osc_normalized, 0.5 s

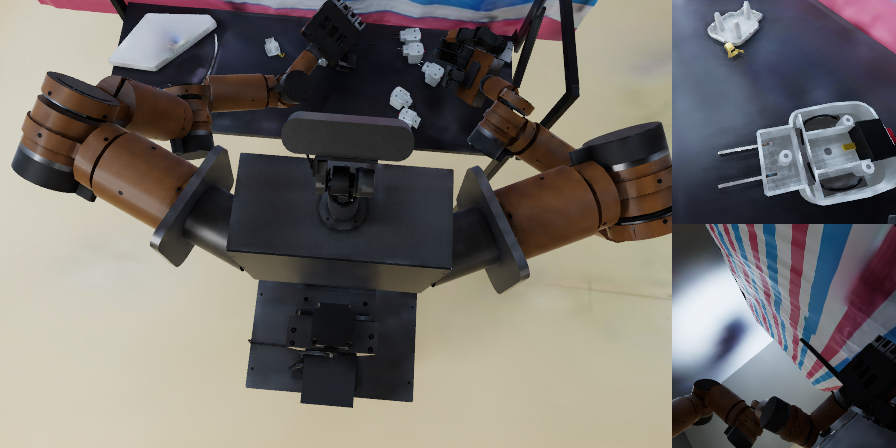R 514 -220 208, 35 86 37, -15 -34 93, 18, tips -96 -82 141, -83 -96 141, -59 -112 139, -37 -90 43, -19 -109 36. L 620 51 25, 30 16 -94, 95 2 31, 13, tips -99 82 141, -89 104 141, -54 105 136, -36 90 44, -19 109 34. Camera -296 -2 1281, 27 1 -96, 8 -100 1

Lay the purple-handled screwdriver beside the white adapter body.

[0.000, 0.000, 0.000, 0.000, 0.000, 0.000, 0.78, 0.000, 0.000, 0.000, 0.000, 0.000, 0.000, 0.000, 0.000, 0.000, 0.000, 0.000, 0.000, 0.000, 0.000, 0.000, 0.006, 0.000, -0.026, 0.003, 0.004, -0.004, 0.45, 0.004, -0.033, 0.035, -0.058, 0.096, 0.069, -0.118, 0.187, 0.084, 0.000, 0.000, 0.000, 0.000, 0.000, 0.000]
